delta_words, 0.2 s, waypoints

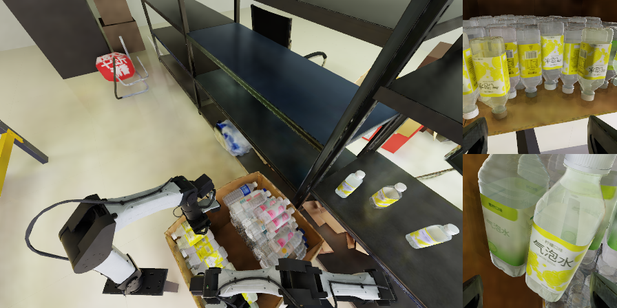R 16 881 -7, 30 92 -26, -53 38 75, 78. L -129 742 232, 13 97 -18, 58 -22 -78, 72. Camera 791, 0 78 62, 100 1 0

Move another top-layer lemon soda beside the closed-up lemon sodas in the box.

R left 7 up 65 away 49 tipaway 3 cw 7 tipleft 5 L right 0 open 1
